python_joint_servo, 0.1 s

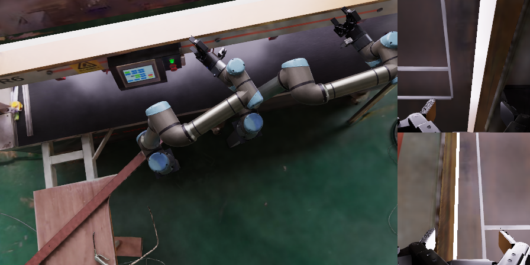R joints -7 -63 46 16 -19 -88, 320 -839 535, 98 20 0, 0 -1 100, 87. L joints 8 -68 52 17 -16 -271, 450 -92 548, 91 41 0, 0 1 -100, 88. Camera -140 110 1701, 14 -6 -99, -38 -92 0
right.servo_j([-0.130, -1.104, 0.807, 0.274, -0.335, -1.531])
right.gripper.move(0.087)
left.servo_j([0.136, -1.182, 0.909, 0.304, -0.284, -4.727])
left.gripper.move(0.088)

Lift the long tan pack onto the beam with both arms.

right.servo_j([-0.167, -1.167, 0.848, 0.298, -0.372, -1.534])
left.servo_j([0.093, -1.160, 0.827, 0.362, -0.325, -4.725])
left.gripper.move(0.087)
